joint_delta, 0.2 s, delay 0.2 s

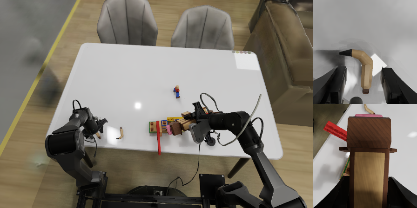R joints 22 67 -69 27 62 -103, 226 -98 270, 28 56 -78, 74 39 54, 31. L joints 15 101 -49 0 46 -30, 245 356 18, -1 0 -100, 66 -75 -1, 39. Camera -101 13 960, 51 4 -86, 7 -100 0

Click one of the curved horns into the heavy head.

R500500500500500500469 L500505500495493504461
